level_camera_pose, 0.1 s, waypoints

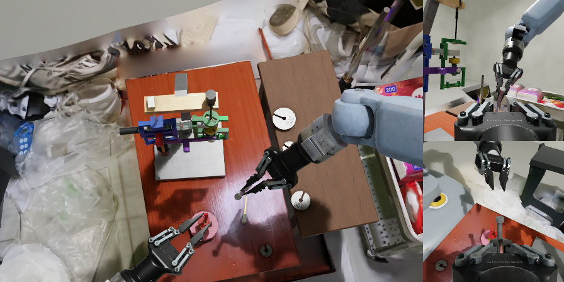R 69 1177 256, -68 66 -33, -57 -18 80, 8. L -15 1144 188, 74 1 67, 67 -7 -74, 23. Camera 1352, 0 95 30, 100 0 0
R517794314432566467443482580008 L496786297574501567567493426023

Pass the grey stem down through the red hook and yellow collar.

R511792308425558468453488587000 L496786297574501567567493426021
